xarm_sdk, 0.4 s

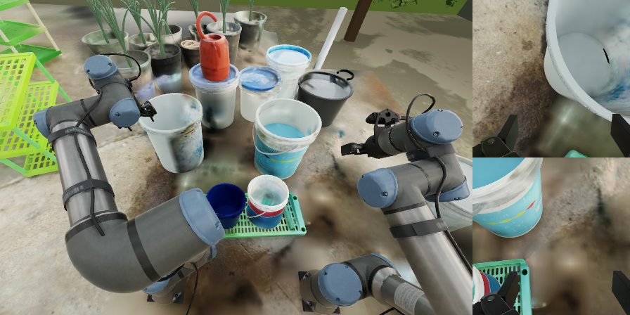R 375 -372 442, 50 0 -86, 0 -100 0, 88. L 494 455 421, 33 7 -94, 53 -84 13, 88. Camera -119 49 976, 64 1 -77, 5 -100 3
right.set_servo_cartesian([374.6, -371.6, 442.3, 179.8, -30.2, 0.0])
right.set_gripper_position(850)
left.set_servo_cartesian([493.8, 455.0, 421.2, 172.2, -18.4, 34.9])
left.set_gripper_position(850)

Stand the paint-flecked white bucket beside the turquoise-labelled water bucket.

left.set_servo_cartesian([552.6, 487.6, 392.3, 172.9, -14.9, 48.5])
